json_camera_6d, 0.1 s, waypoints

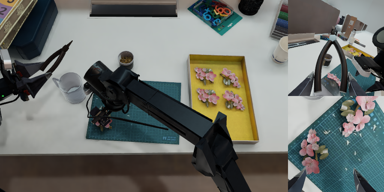R -97 40 842, -18 27 94, 68 -66 32, 69. L -282 -75 764, 86 -46 24, 50 61 -62, 49. Camera 851, 2 -43 -90
{"right": {"position": [-0.097, 0.040, 0.842], "rotation": [-0.707, -0.704, 0.068, 0.684, -0.655, 0.321], "gripper": 0.069}, "left": {"position": [-0.282, -0.075, 0.764], "rotation": [-0.139, -0.650, -0.747, 0.496, 0.607, -0.621], "gripper": 0.049}}

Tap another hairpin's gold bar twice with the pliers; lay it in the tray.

{"right": {"position": [-0.118, 0.047, 0.841], "rotation": [-0.706, -0.705, 0.062, 0.684, -0.657, 0.315], "gripper": 0.068}, "left": {"position": [-0.282, -0.074, 0.764], "rotation": [-0.140, -0.652, -0.745, 0.487, 0.610, -0.625], "gripper": 0.030}}
